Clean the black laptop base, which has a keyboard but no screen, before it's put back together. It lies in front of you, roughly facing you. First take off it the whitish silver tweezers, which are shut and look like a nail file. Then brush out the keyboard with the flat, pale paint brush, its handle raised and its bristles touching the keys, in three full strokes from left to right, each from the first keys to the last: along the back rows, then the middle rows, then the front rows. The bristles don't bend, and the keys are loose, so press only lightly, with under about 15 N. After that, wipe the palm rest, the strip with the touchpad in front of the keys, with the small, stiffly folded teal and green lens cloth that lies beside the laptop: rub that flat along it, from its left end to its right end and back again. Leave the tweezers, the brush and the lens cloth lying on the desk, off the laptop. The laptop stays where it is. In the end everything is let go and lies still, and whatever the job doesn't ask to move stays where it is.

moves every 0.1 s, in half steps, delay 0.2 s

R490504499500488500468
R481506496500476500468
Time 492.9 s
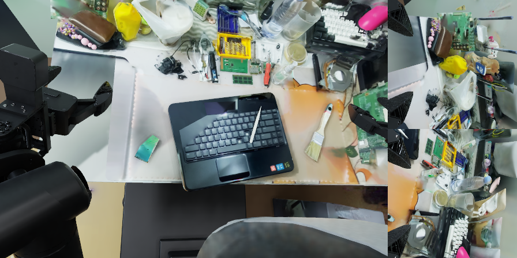C574 R635633306479560578597501525093e623622188 L467634308522559577597498474093e476622190

R479514493498468498472
R477516491496464499485e563478490
R473518492496460499500e570474493
R477518491497460496500
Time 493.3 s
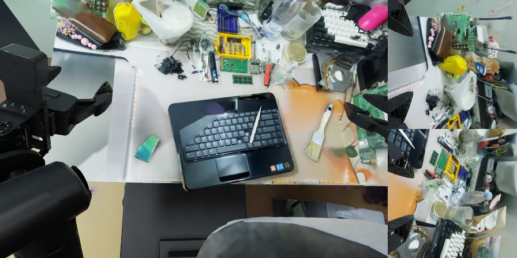C574 R629634305462559571589502546061e629620187 L467634308522559577597498474093e476622190

R475518491498460498500
R473518492498462498500
R471518494498460498500
R469516494498460498500
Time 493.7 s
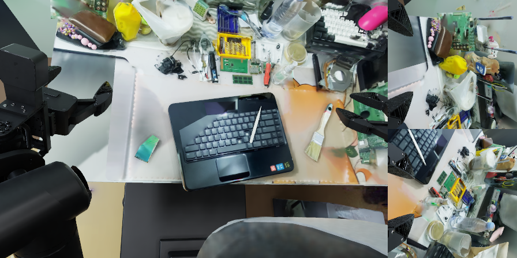C574 R624637304447561559574500567061e640616188 L467634308522559577597498474093e476622190

R471516494498460498500
R469514494498460498500
R471514494498460498500
R469514494498460498500
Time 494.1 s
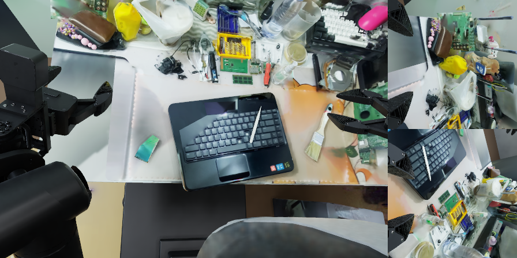C574 R618640302433562541552500585061e648613194 L467634308522559577597498474093e476622190

R469516496500460498500
R469514496500458498500
R469514494498460498500e544468559
R469512496500460498500e544464561
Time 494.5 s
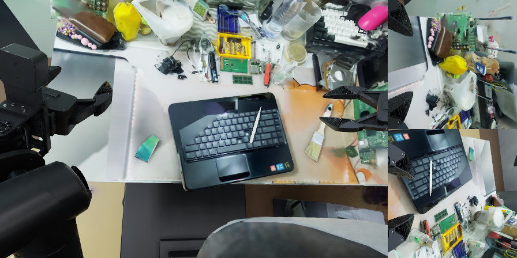C574 R611642301425563519525500597061e655610203 L467634308522559577597498474093e476622190

R473516494499460496500
R471516492500458498500
R469514496500460498500
R471514498499460496500e510476575
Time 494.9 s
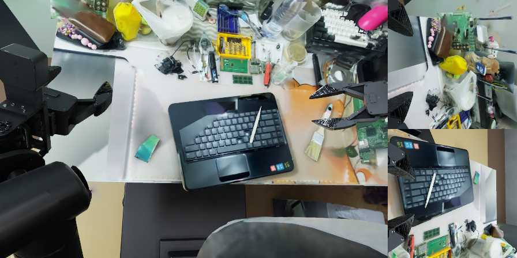C574 R604645298423564494493500600061e662604217 L467634308522559577597498474093e476622190

R469512498502460498500e508472576
R473514496499460496500
R471514494500458498500
R467512498502458500500
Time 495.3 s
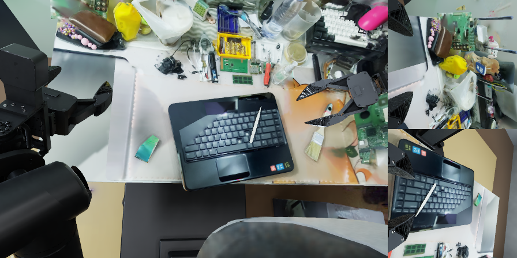C574 R599648297430566473465501594061e660602231 L467634308522559577597498474093e476622190

R470512500502460498500e478482574
R469512498502460498500e488462578
R473512497501460496500
R475516497501460496500
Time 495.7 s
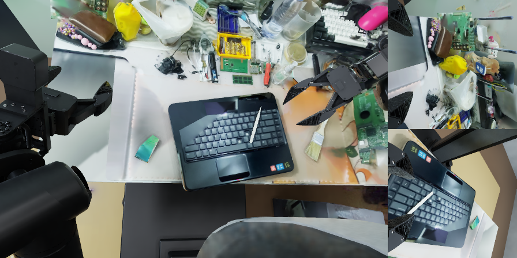C574 R592650296440566454439499579061e654600245 L467634308522559577597498474093e476622190

R471514496502458498500
R475514495499460496500
R488508498499476496500
R492508499501480496500
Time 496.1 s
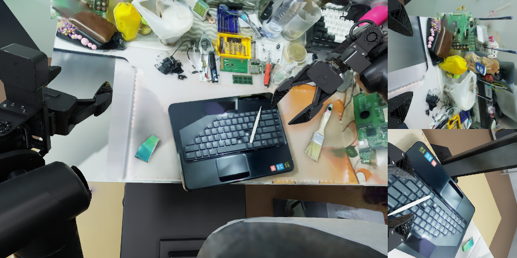C574 R586653294456567440419499559061e649593259 L467634308522559577597498474093e476622190

R490508499502478498500e469472540
R486506498502478498500
R492506501502484498500
R492506499500486500500
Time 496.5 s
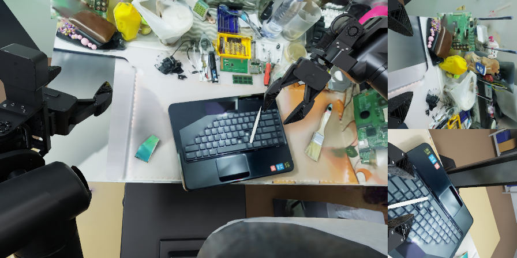C574 R584655294466568436412500547061e643589268 L467634308522559577597498474093e476622190

R492506499500486498500
R494504499500486498500
R492504499502484498500
R498504500502490498500
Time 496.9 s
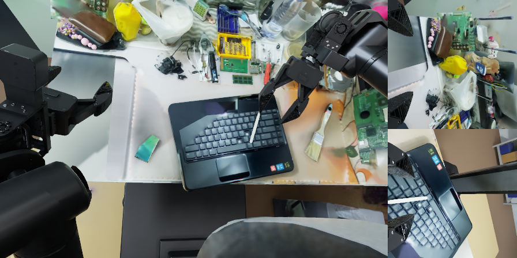C574 R582655294472568432407499538061e637586272 L467634308522559577597498474093e476622190

hold
Re497490506
Re497490506
hold
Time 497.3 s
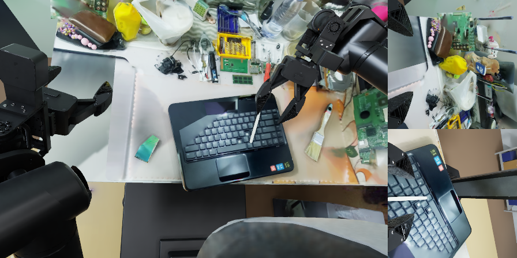C574 R581656293475568432406499534061e634585274 L467634308522559577597498474093e476622190

hold
hold
R498508502511498494500
R497514504525498491500
R499510504531498490500
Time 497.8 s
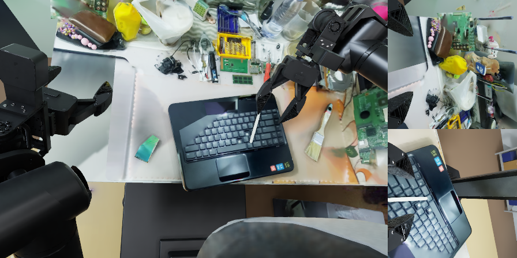C574 R581657294476570433406500534061e635583275 L467634308522559577597498474093e476622190

R500510502533496490500
R500504498519496493500e528462500
R498502498516496496500e520468499
R503510504521498493500
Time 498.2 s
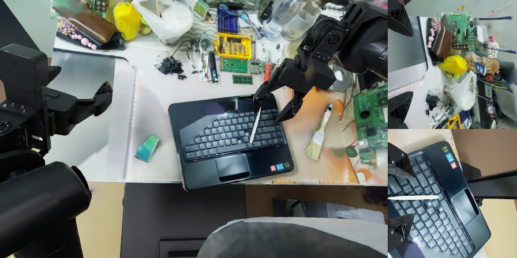C574 R581660295482584449405500533061e644576273 L467634308522559577597498474093e476622190

R500508498521498493500
R500506498519498493500
R498508500521498493500
R498508498518498496500
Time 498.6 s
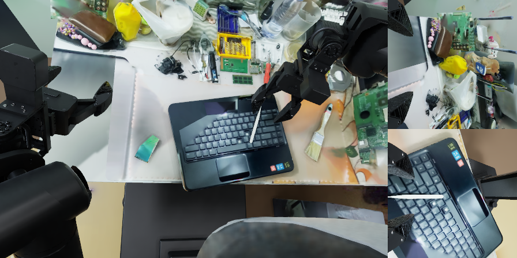C574 R581661296487591461405500533061e648572273 L467634308522559577597498474093e476622190

R499502494508498499500
R501500496
hold
hold
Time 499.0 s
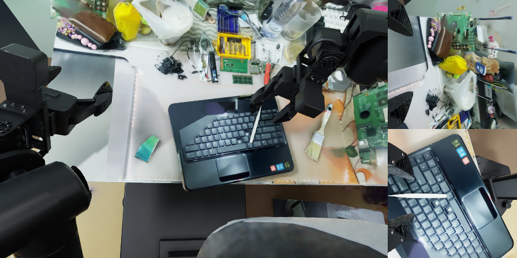C574 R580662296489595469405500532061e651570271 L467634308522559577597498474093e476622190

hold
R502520498500500500470
R500538498500500500470
R501542496500500498476
R499534496498500498490
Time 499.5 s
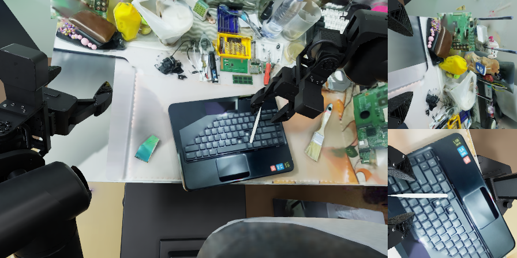C574 R581666297489595470405499532040e650571271 L467634308522559577597498474093e476622190

R500522498
R500516498
R500508498500500500469
R500504498500500500469
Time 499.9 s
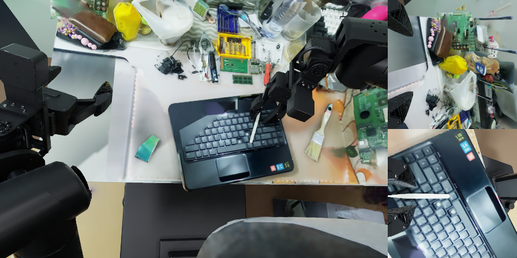C574 R581670296490595470405500532031e648573272 L467634308522559577597498474093e476622190

R500502498500500500478
R500502498500500500494
R500502498500500500493
R500502498500500500493
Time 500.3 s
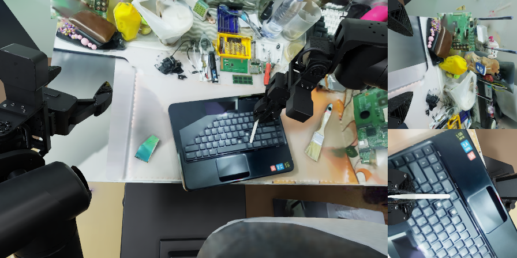C574 R581671296490595470405500532008e649573272 L467634308522559577597498474093e476622190

R500482498
R500462498
R500448502
R499444506
R499464506e511496494
R497484504e505504495
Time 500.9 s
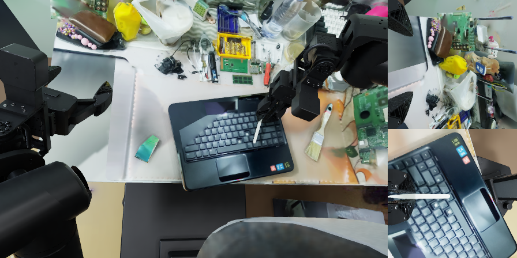C574 R581663295490595469405501532008e651571271 L467634308522559577597498474093e476622190

hold
hold
R501498504
R501498504
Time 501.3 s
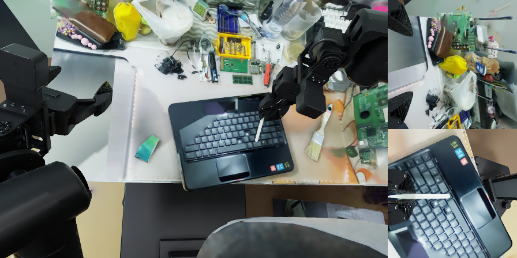C574 R580661296490595470405500532008e653570270 L467634308522559577597498474093e476622190

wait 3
R524500511500514500493
R545500522500530500493
R558502527500540500493
R556502525500538502493
R558502525500538502493
R558502527500540500493
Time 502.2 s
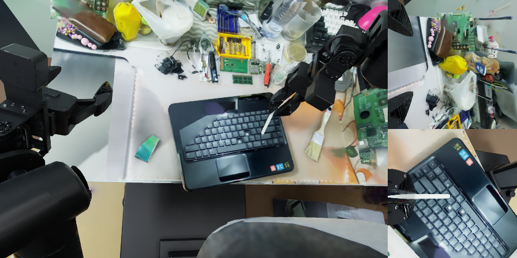C574 R591662301483595473416500554008e659569265 L467634308522559577597498474093e476622190

R558502527500540500493
R556504527500540500493
R558510529500540500493e525508464
R558512529500538502493e522512467
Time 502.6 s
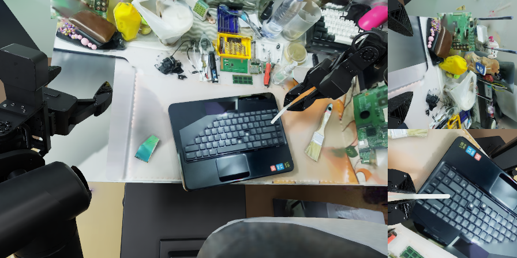C574 R603662307477595479434500575008e666568258 L467634308522559577597498474093e476622190

R560518528500540502493
R560520528500540500493
R560524526500540500493
R560528526500538500493
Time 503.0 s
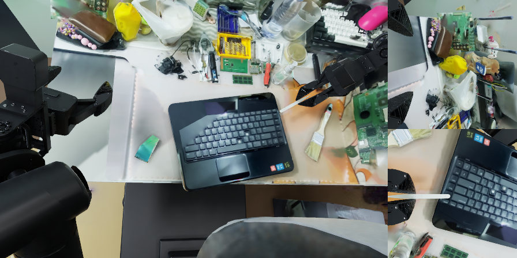C574 R613665312472595486454500589008e669569253 L467634308522559577597498474093e476622190

R554542523500534500493
R547552522500530500493
R528536510498518500493
R508522503498508500493
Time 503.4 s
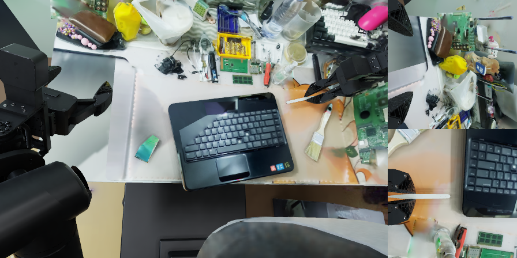C574 R626673318470595495480499598008e671570250 L467634308522559577597498474093e476622190

R496516501
R498512498500500500528
R498506498500500500528
R498502500500500500524
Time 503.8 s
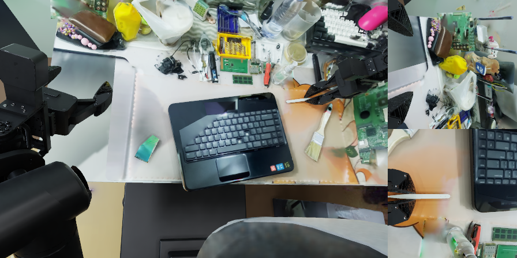C574 R627676319470595495484500599009e670572250 L467634308522559577597498474093e476622190

R498502500500500500511
hold
hold
hold
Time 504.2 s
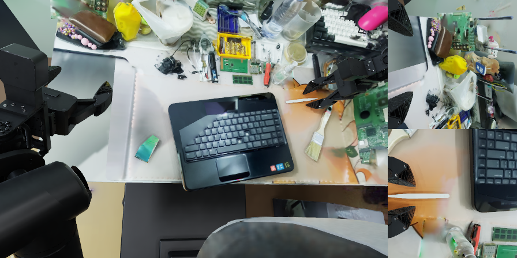C574 R627676319469595495484500599034e670572250 L467634308522559577597498474093e476622190

hold
R505474495500492500500
R511446492500486500500
R521452489502474500525
R525470489502464500525e503500496
R530484484500462498520e498508500
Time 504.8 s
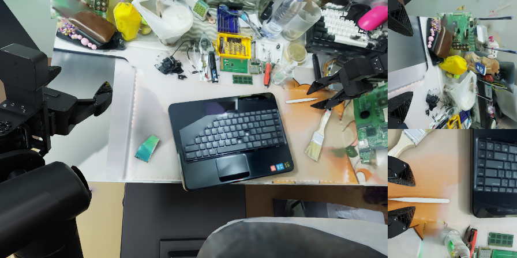C574 R628670317470595492473500596040e671570249 L467634308522559577597498474093e476622190

R530486484500464500508
R528486484500462500500
R532488486502462498500
R530486486502464498500
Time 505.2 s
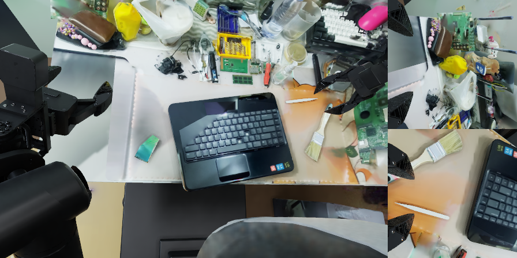C574 R634667312474595483447500585060e671570250 L467634308522559577597498474093e476622190

R530488482500464498500
R519492491500478500500
R518492496502482500500
R519492491502478500500
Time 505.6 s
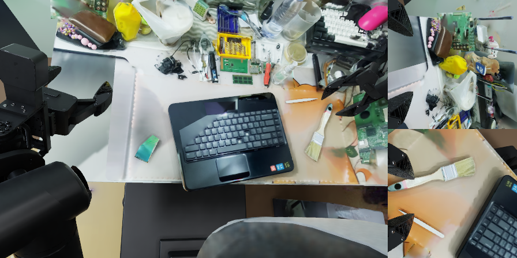C574 R639665309479595479430500571060e669570252 L467634308522559577597498474093e476622190

R519492491500478498500
R511494494500486498500
R508494497500488500500
R509494495500488500500
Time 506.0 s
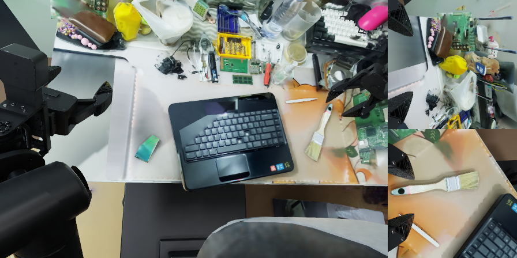C574 R642664308482595476420500560060e668570254 L467634308522559577597498474093e476622190

R513496494502488498500
R511496494502488500500
R509494495500488500500
R510496499500490500500
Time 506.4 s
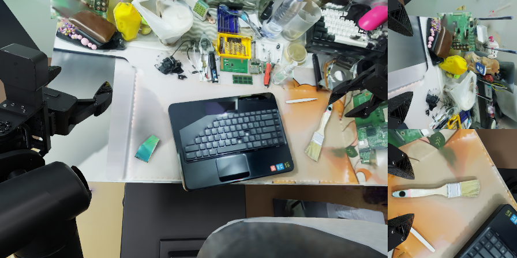C574 R644663306484596475415500553060e668570255 L467634308522559577597498474093e476622190

R504498499
hold
hold
hold
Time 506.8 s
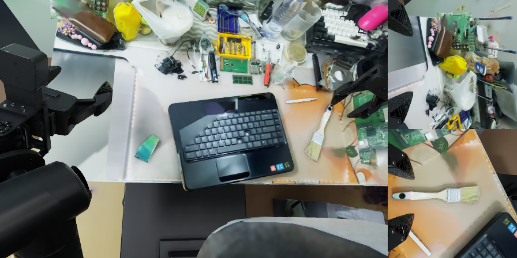C574 R645663306485596474413500549060e667570256 L467634308522559577597498474093e476622190

R502524502500500500494
R502550502500500500494
R502560498500500498488
R501556496500500500488
R499540496498500500488
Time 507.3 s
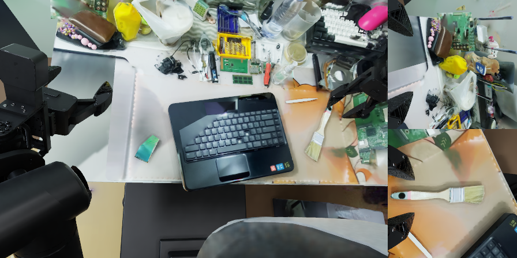C574 R645669306486596475412500548055e665573257 L467634308522559577597498474093e476622190

R500526498498502500489
R498512500500500500488
R500504498500500500488
R498500500500500500488
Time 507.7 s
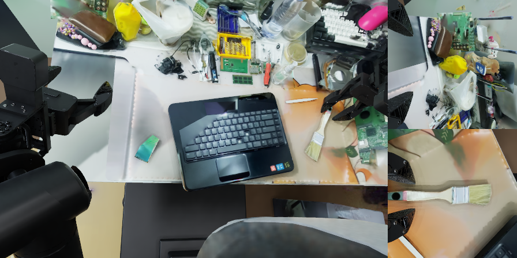C574 R646676306486596474413500549039e661576260 L467634308522559577597498474093e476622190

R498500500500500500488
R498500500500500500488
R498500500500500502488
R500500500500500500488
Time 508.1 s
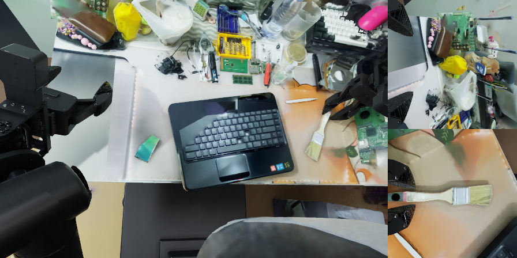C574 R645676306486596475413500549025e661576260 L467634308522559577597498474093e476622190

R500500500500500500489
R500500500500500500490
R500500500500500500494
R500500500500500500494
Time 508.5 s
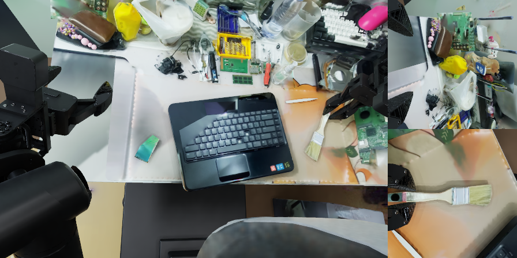C574 R645676306486596475413500549019e661576259 L467634308522559577597498474093e476622190

R507498491500516500494
R514498484500532500504
R521498473498538500500
R517498474500538500500
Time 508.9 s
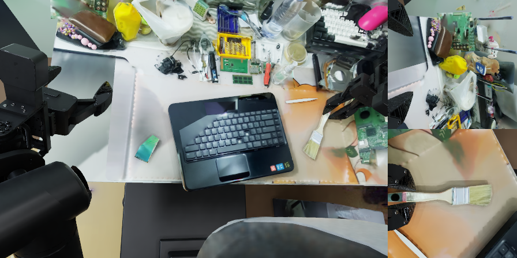C574 R647676305483596477419500559019e665575255 L467634308522559577597498474093e476622190

R512498472500538500500
R510496472500538502500
R506498473499538504500
R507498475497538504500
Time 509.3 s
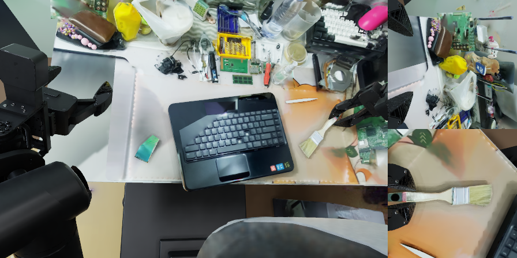C574 R650676301478596482436500577019e673572245 L467634308522559577597498474093e476622190

R503498473497538506500
R501498476497538508500
R501498474495536511500
R499500474496536513500
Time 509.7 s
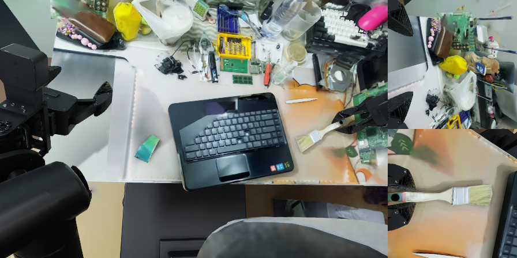C574 R651675296469594488464499593019e678568235 L467634308522559577597498474093e476622190

R497502474496536515500
R496502472496536515500
R494504471496536517500
R494504469496536517500
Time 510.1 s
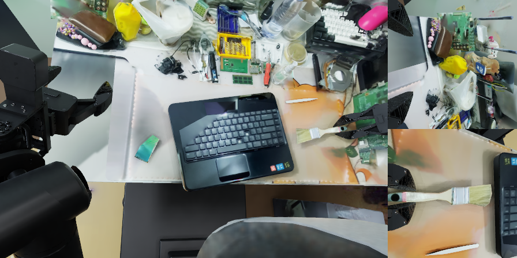C574 R650675293459591496486499599019e681565228 L467634308522559577597498474093e476622190

R492506469498536516500
R490506469498534518500
R487506465501534520500
R488508467502534518500
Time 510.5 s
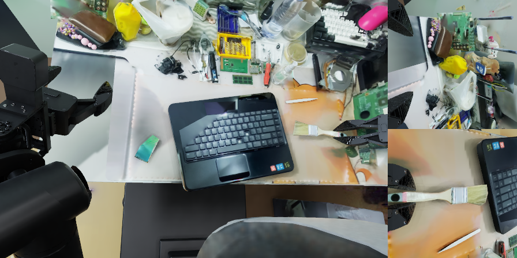C574 R648675289446584510516499599019e682561221 L467634308522559577597498474093e476622190

R483508464502534518500
R479506466503534520500
R479508464505532520500
R479510464507532519500
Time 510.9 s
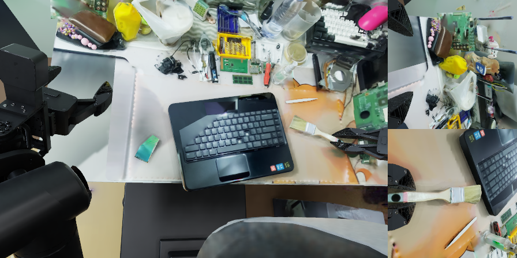C574 R645675286440575528540498591019e683559216 L467634308522559577597498474093e476622190

R477510463507534519500
R475510463506534517500
R473510463508532517500
R471510466508530517500
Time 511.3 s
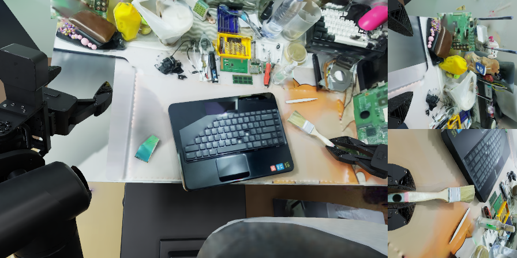C574 R642675282440565546559498581019e683559214 L467634308522559577597498474093e476622190

R482482472503516510500
R495454480
R494428499495490495500
R483422510493482491500
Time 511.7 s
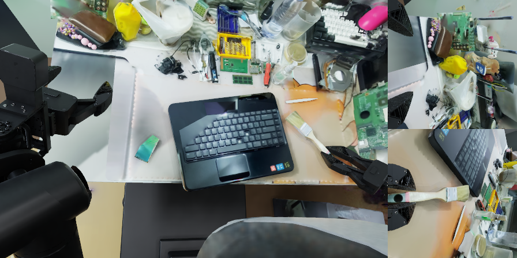C574 R638673277443558558571500570019e683559212 L467634308522559577597498474093e476622190

R478424519494478489500e497418492
R476434517492474489500e494430503
R482466504493482493500
R493484507
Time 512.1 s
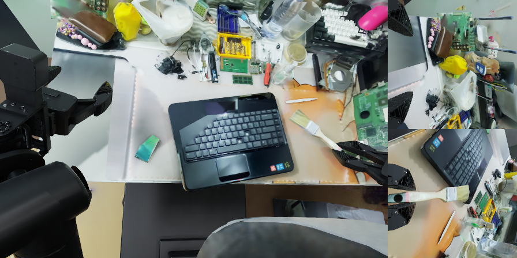C574 R635660277441565547562500578019e683545207 L467634308522559577597498474093e476622190

hold
hold
hold
hold
